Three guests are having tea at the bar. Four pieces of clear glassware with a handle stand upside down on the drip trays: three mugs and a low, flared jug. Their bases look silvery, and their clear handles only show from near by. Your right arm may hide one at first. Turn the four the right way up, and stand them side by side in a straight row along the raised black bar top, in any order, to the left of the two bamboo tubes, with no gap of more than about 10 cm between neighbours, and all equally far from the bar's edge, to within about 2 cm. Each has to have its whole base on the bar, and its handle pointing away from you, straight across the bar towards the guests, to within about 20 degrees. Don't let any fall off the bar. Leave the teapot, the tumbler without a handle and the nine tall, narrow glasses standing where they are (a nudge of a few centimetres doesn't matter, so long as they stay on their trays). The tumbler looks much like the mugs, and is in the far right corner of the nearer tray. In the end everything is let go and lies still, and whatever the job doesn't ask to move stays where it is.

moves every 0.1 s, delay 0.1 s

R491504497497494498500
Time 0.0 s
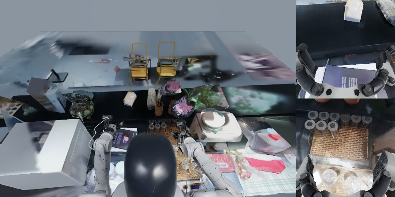C547 R554727381486557581598498518121e610731284 L429722405511525596599498489120e426750278

R483508495493488495500
R480513491489481492500e512479515
R480515488488476491500e515474516
R489517485488476489500
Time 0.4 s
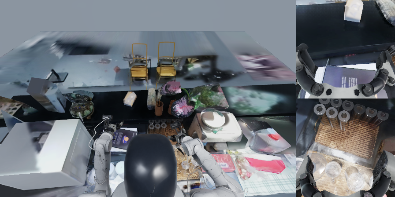C547 R545733376472570566589493545121e612726288 L429722405511525596599498489120e426750278

R492520481487476490500
R498523479486476490460e510478508
R504524477486476490460e512475507
R512523478488478490470
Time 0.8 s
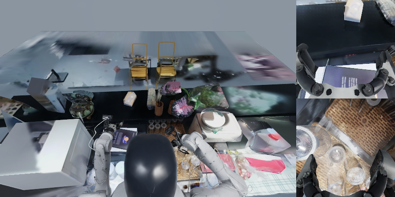C547 R543743367464586537564494576090e615719291 L429722405511525596599498489120e426750278

R514523477489480491489
R513518482491485493500e508484501
R511513487493489495500e509481501
R508506495497495497500
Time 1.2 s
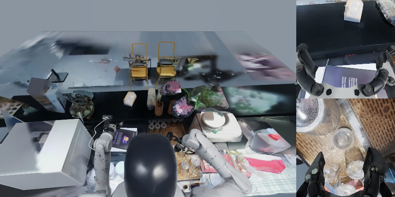C547 R548751359466593516543500590079e618714292 L429722405511525596599498489120e426750278

R503501499
hold
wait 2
R496510502
R492522504
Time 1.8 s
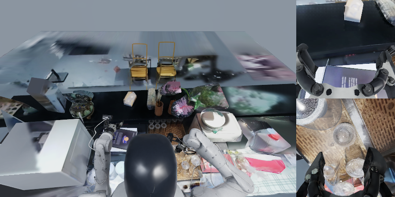C547 R548752359467593516543499590079e618713293 L429722405511525596599498489120e426750278

R488532503
R487536503e496502506
R489530502e499497506
R495521503
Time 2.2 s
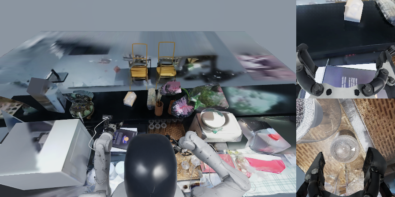C547 R543765360466593515542501591079e617715294 L429722405511525596599498489120e426750278

R497511503500500500460
R497505500500500500460
R499502500500500500460
R499502499500500500460e502495502
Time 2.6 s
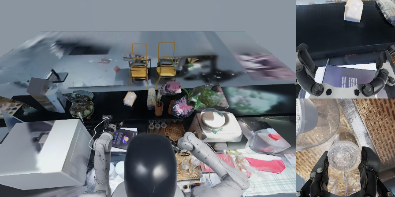C547 R543767362467593516543500590060e616714295 L429722405511525596599498489120e426750278

R499487506501498500460e501490507 L501499496498501497500
R501472512502497499460 L503499493497502494500
R497459523514490498490 L504496490496502491500
R492456526523483497490 L505496487495502488500
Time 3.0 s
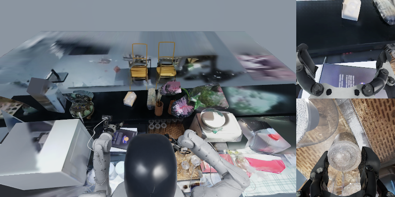C547 R542758366467592520536493593060e617711297 L431722402516529594599489487120e427750278

R490459522525481496490e506485501 L506494485494502486500
R490462521526480496490e507486498 L507494483493503485500
R489466518526480495490 L508492483493503484500
R488468516525480495490 L508492484493503484500
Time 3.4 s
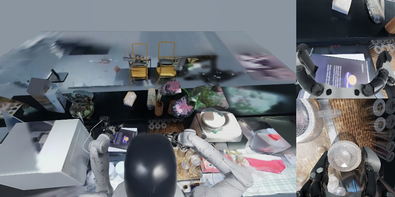C547 R538743375463582543506456590060e618707297 L435721396527534590593466485120e430750279

R486469514525480496490 L510492485493504484500
R486472513524481496490 L510492485493503484500e490499502
R484475510524480496490 L511491486493503484500e484499500
R482475510524480496490 L511494486492504486500
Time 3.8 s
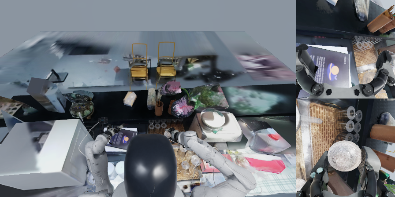C547 R531730380451565558479426564060e620706294 L440718389541535584581443485120e430749281

R482478508524480495490 L512494487492504485468
R481478508524480496490e503492498 L514491487493503484468e492499500
R480481506524481496490e502492500 L516490488493503484480e487499498
R480480507525481495490 L516494488492504486500
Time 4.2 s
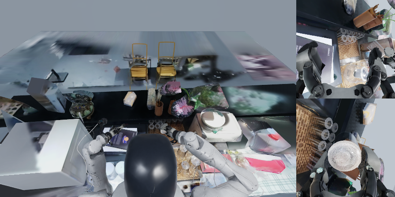C547 R522721383436546562460412524060e621705294 L447715384553533578564424488090e428749281

R476482505524480495490 L519492489492504486500
R474483505525480496490 L520489491492504485500e496499501
R472485502525480496490 L522488492493504484500e493499500
R471487501524480496490 L522491493492503486500
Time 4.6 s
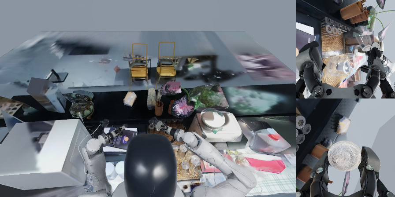C547 R512714384421529554454414478060e619706297 L455711379565528571545411494090e428749282

R468488499524480496490 L524492494493504487500
R466489498525481496490 L524489496494504487500
R465491496523482496490 L521490498495503489500e496499501
R465493495521482496490 L520491499496503492500e490499500
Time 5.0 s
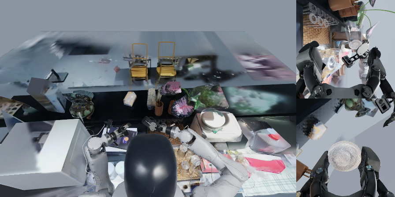C547 R498710382409517537461433437060e613708305 L465707378573520565526403501090e430749283

R471495495517486497490 L514498500496501496500
R477497496513490499490 L513495500498501496500
R488498498507495500490 L508496500499501497500
R496498501 L503498500e494499500
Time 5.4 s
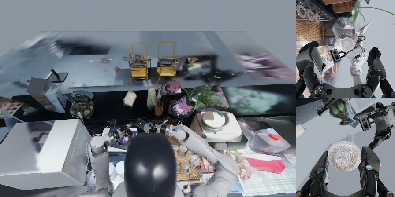C547 R489710380404514525471447420060e608710311 L470706378575519563521402504090e429749283

R499497502 Le492500499
R499497501 L500502500
R499497500
R499497500
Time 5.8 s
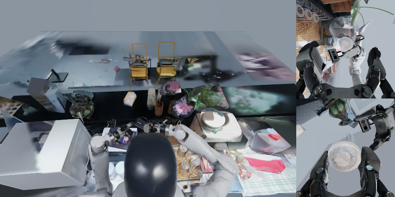C547 R489710381404514525471447420060e607710311 L470706378575519563521402505090e428748283

R499497500
R499497500
R499497500
R499498500
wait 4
L509504506
L518507512
L526507517
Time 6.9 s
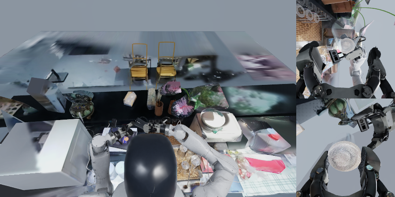C547 R489709381404514526471448420060e607710311 L473708380575520563521402505090e430748284

L529505520
Re502491502 L524503516e509496511
Re503489503 L518502512e507497509
R502501501 L510501507501501500460
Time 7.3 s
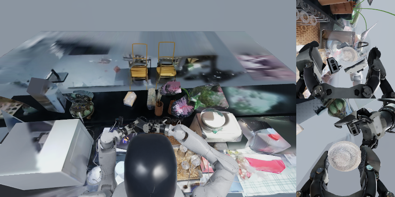C547 R488709381404513526471448420060e607708312 L482710387575520563521402505090e434748287

R502501501 L505499503501501500460
L501498501500500500460
L501500501500500500460
R501499500500500500525 L501500501500500500460
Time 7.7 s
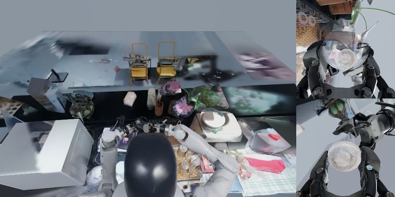C547 R489709381404514526471448420060e608707312 L483710388576519563521402504067e434747288

R502499499500500500525 L500500501500500500460
R517498495500500500521 L486504505501498507490
R533500492499500499505e521485480 L473505509502495513490
R546512498491506489500e525478476 L460507516504491521490
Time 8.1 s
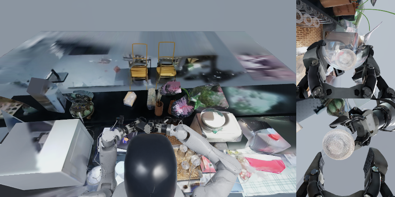C547 R495707379404513525472448419083e612704309 L477713390571526565530405506067e429746289

R550521503484510480500 L456508519505490526490
R548521501482511478500 L454508521505490529490
R545521500482512478500 L455508522505490529490
R543523497482512478500 L454509525505489529490e473482512
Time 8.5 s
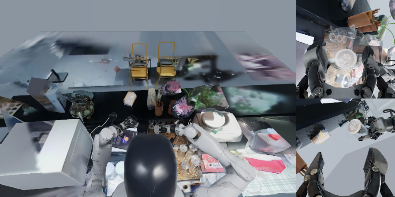C547 R514716380418548532443443441083e618696302 L458718398545546577564424508067e414740294

R543525495482512478500 L453510527505489529490e479483512
R543525492481512478500 L454509528504491527490
R543526490481512478500 L451509530504491527490
R543527487482511478500 L449509533504490526490
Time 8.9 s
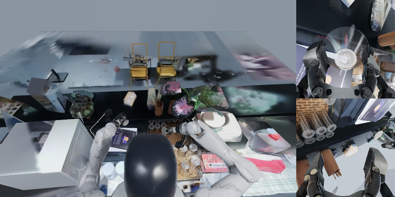C547 R533726377445579527417453469083e619691302 L436723410511553584588455517067e405734298

R542528483482511478500 L449510534504491525490e498490511
R542528480481512479500 L449509537503492522490e503493512
R542528477481511479500 L450510538503492519490
R541528476483510480500e497479505 L452507538503493516490
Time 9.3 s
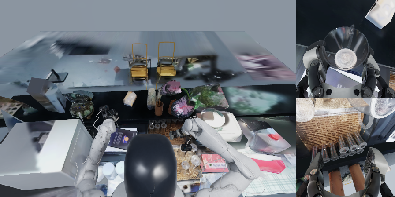C547 R550737369477597509403478493083e618686304 L414727424483548586595485528067e403729303

R538526476484510482500e497477503 L456507536502495513490
R532520479487508485500 L466503530501496509490
R524516483491506489500 L475502523501498506490
R513509490495503494500 L489498513501500503490
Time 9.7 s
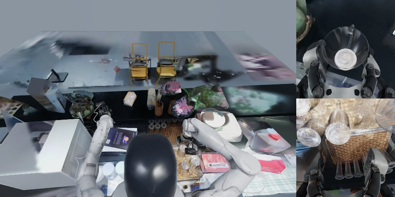C547 R563746361498600494400498507083e617680306 L399730436471544585594499533067e403725307

R504504496498501498500 L497497504
R500502498 L502495502
R501502498 L503495502
R501502497 L503496501
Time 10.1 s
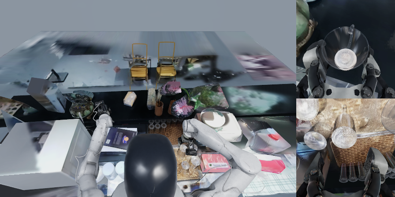C547 R564746361499600493400500507083e617678306 L398731437471544585594499533067e404724308

R501502497 L502496501
R501503497 L502496501
R501503498 L502496501
R501503497 L502496501
R501503497 L502496501
R501503497 L501496501
R501503498 L501497501
R501503498
R501502498
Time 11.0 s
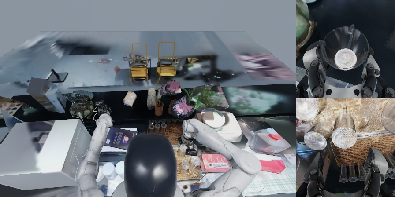C547 R564746361500600493400500507083e617679306 L398730437471543585594499533067e404724308

R501502498
R500502498
R500502498
R501502498
R501502498
R501513497 L500505500
R501525497 L501509500
R501535495 L501514499
R501538493e498503503 L500515499
R501532493e498498503 L500513500
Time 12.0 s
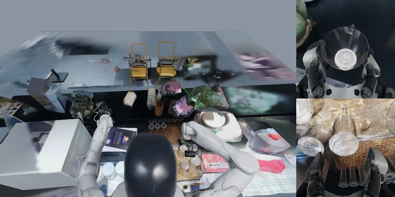C547 R563758361499600493400499508083e617681306 L399733437471543585594499533067e405725308

R502522495 L500511500
R501512498499500500460 L500507499500499500517
R501508497498500500460 L499506499500499500517
R501504498499500500460e497492503 L499504499500500500514
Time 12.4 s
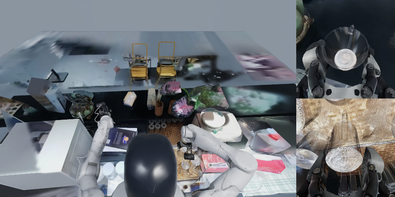C547 R564763360499600493400500507063e616680307 L399735437470542586594499533080e405726307

R500503497499500499460e498492502 L500505499
R499487496499500499460 L503500489
R495471496499500499460 L506494480
R484459510509493498490 L513490473498500498500
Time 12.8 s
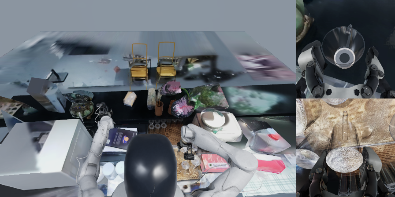C547 R563758358499600491400500508063e615676307 L400733434471543586594499533082e404727306

R475456520517485497490e492468501 L521489470496501495500
R470464523521481497490e490468502 L533492481494503488500
R472473525523480495490 L541497492491505483500
R471481523523479495490 L545498498490505481500
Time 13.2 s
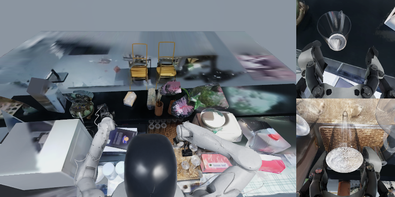C547 R552743368503598521402506484063e613667308 L413730426482555582595487530082e404727306

R470484523523479496490 L543497500490504480500
R471487524523479496490e490483504 L543499500489504480500
R471489524523479495490e488480504 L542498500489504480500
R474490523523480494490 L542498500489505480500
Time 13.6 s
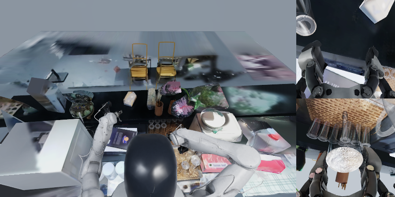C547 R539737378496584553411522459063e609662309 L431730426505568573589464527082e411723313

R474492524523479495490 L542499500489505479500
R473494523522479495490 L541499499488504479514
R475495523522480495490 L541499497488504479514
R476494524524480494490 L540498497489505479508
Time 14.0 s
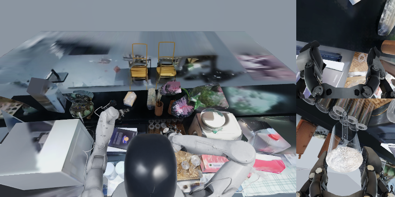C547 R526734388479562576428543445063e601655313 L449729425532573560577443529094e418719319

R478495525524481494490e455472517 L540498496488505479500
R478496525523480494490 L539497494488505480500
R478496526523480493490 L539496492488505479500e508490507
R478499526523481494490e452502524 L537496490488504479500e505492505
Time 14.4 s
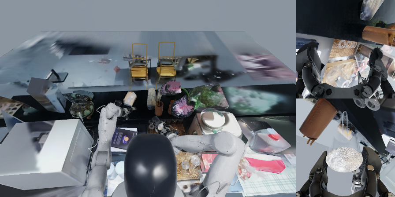C547 R516730398457535584448566446063e585648320 L467726423559567545558426533095e425716323

R476501525523480494490 L531498490488504482500
R478502525522481494490 L528496488489504483500
R480501524521482495490 L524495487491503485500
R484502518517486496490 L517496489493503488500
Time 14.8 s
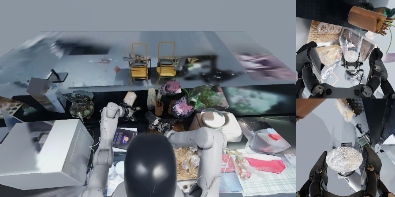C547 R505728408435511575466585459063e570653328 L479724418576556533542419542095e427714324

R488503514513490496490 L513499490494503491500e494502498
R494503508507495498490e485511507 L506501494496501495500e492501498
R498502503e491504503 L498507498
R500503501 L499505499
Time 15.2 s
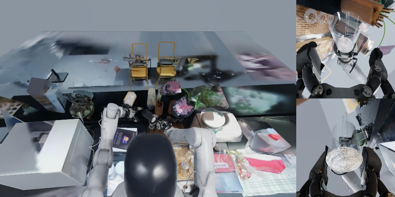C547 R502729411429504570472590466063e564658332 L483722416581551529536418544095e427714324

L499504499
L499504499
L499504499
L499504499
L499504499
L499503499
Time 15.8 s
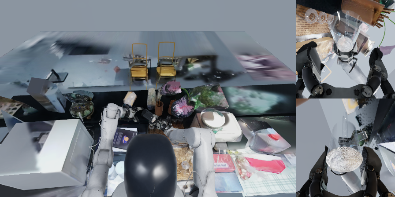C547 R502729412429504570472590466063e563659332 L482723416581551529536418545095e427714324

L500502500
hold
hold
hold
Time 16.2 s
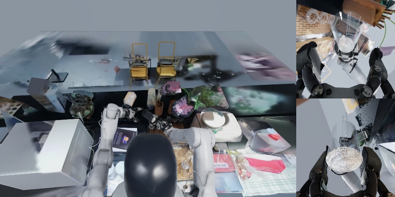C547 R502729412429504570472590467063e563659332 L482724416581551528536418545095e428714324

hold
L510505503
L519511506
L528515507
Re483496499 L530517509
Re479495499 L525514507
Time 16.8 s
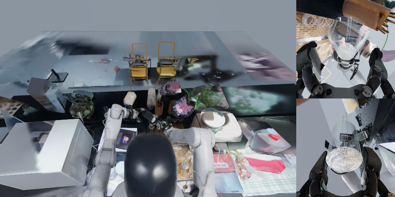C547 R503729412430504571471590466063e562659332 L491730419581551529536418545095e432713325

R498500498 L518510505
L509504503500500500460e500496502
R500498500 L505500501500500500460e497497501
R500498500e488497499 L499502501501500502460
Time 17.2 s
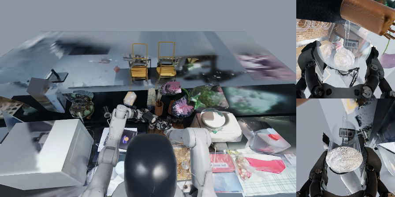C547 R502730412429504570472590467063e557658332 L497732420581551528536418545071e435711326

Re488497499 L499501501501500501460
R499499499500499499523 L498501501500500501460
R500498499500499499523 L498501501500500501460
R512498488500500500520 L491499503502499503490
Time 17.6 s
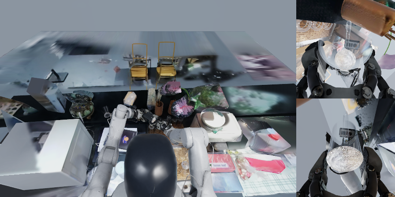C547 R502729412429504570473590467081e555656331 L496733420581552528537419545072e434711326

R523500477499501500505e502488495 L485496505504499505490
R537503476490510504500e505479490 L478495504507498509490
R541505478482518507500 L475495503509498513490
R540505478479521509500 L474494502511498515490
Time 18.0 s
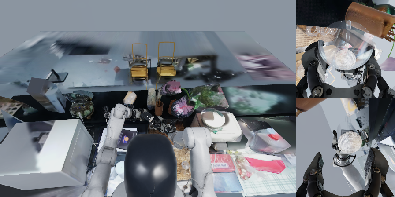C547 R515730403438510578463584460085e558650328 L488732422573559535546420539072e430712325

R537504479479522509500 L473494501511498516490
R534504479480522510500 L472494500511497517490
R533504478480522510500 L472494501511497517490
R532506476479522510500e510474476 L473495501511498517490e476501494
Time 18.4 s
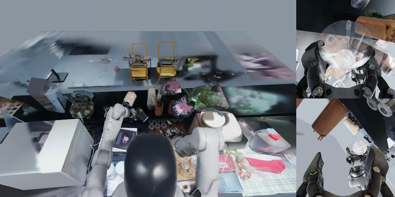C547 R531733395464530588438564454085e564639320 L476730423555569547563429530072e423715323

R531505476480521510500e509475474 L473495501511498517490e476500494
R530506475480521509500 L472495502512497517490
R530506475480522510500 L473495502512497517490
R529505474481521510515 L472496502511498517490
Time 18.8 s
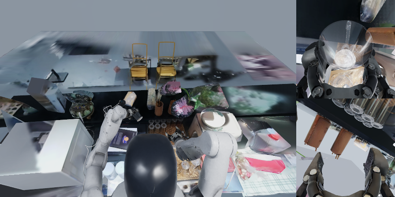C547 R544737385488554583417540462085e570630309 L464728424535571561578442523072e414715321

R529506473481521510515 L472496504511498517490
R529507472480521510510 L472496505511497517490
R529508471480521510500 L473497505511498517490
R529508470481522509500 L472497507511498517490e493506493
